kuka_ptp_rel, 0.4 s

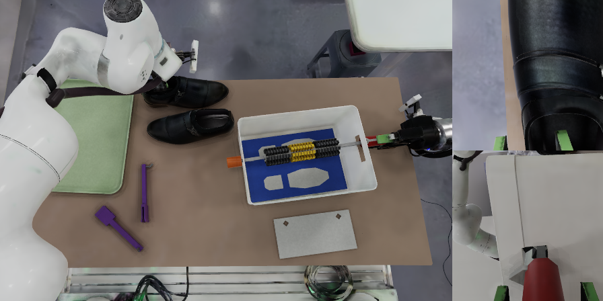R joints -44 41 15 -104 54 75 -54, 502 -425 99, -10 99 0, -1 0 -100, 56. L joints -15 35 -3 -80 6 123 65, 715 186 88, 12 2 -99, -99 -9 -12, 35. Camera 305 3 847, 23 -1 -97, -2 -100 0

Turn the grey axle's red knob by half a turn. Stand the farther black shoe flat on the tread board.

R: PTP_REL {A1 0.06, A2 -0.05, A3 -0.13, A4 -0.04, A5 0.03, A6 -0.03, A7 -0.07}
R: GRIP(56.3)
L: PTP_REL {A1 0.02, A2 1.02, A3 0.07, A4 -0.18, A5 0.07, A6 1.18, A7 -0.05}
L: GRIP(36.0)
